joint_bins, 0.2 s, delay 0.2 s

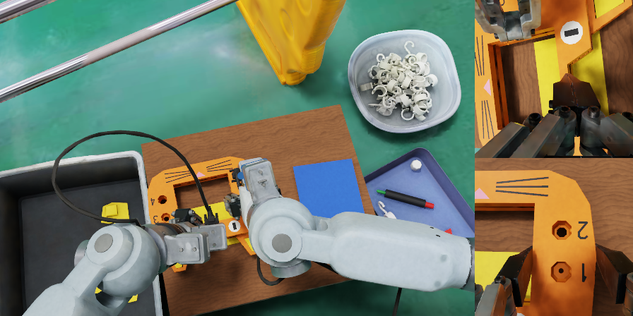R joints -37 63 -39 106 90 -23 75, 411 -22 192, 48 5 -87, 7 -100 -1, 55. L joints 56 -47 12 -116 29 31 54, 352 61 217, 28 -41 -87, -93 9 -34, 0. Camera 114 61 1193, 35 -8 -94, -21 -98 0

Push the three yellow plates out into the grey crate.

136 133 124 120 132 130 127 101 136 127 126 126 137 125 123 0
